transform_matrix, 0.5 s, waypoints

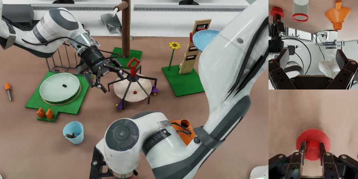R 29 17 48, 0 0 -100, 100 1 0, 24. L 316 53 221, -61 -62 -50, 71 -70 0, 85. Camera -134 6 728, 65 -4 -76, -2 -100 3
right matrix: -0.007 1.000 0.002 0.029 1.000 0.007 -0.003 0.017 -0.003 0.002 -1.000 0.048; gripper: 0.024
left matrix: 0.348 0.714 -0.607 0.316 0.361 -0.700 -0.616 0.053 -0.865 -0.005 -0.502 0.221; gripper: 0.085

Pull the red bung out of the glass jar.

right gripper: 0.048
left matrix: 0.349 0.714 -0.607 0.316 0.361 -0.700 -0.616 0.053 -0.865 -0.004 -0.502 0.220
